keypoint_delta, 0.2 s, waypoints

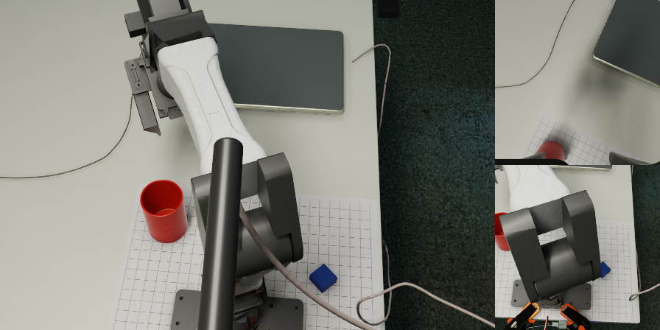R -98 754 570, -14 90 41, 94 -1 33, 74. Camera 926, 0 84 55, 100 0 0

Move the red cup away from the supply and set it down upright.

R480525446538522393522523427
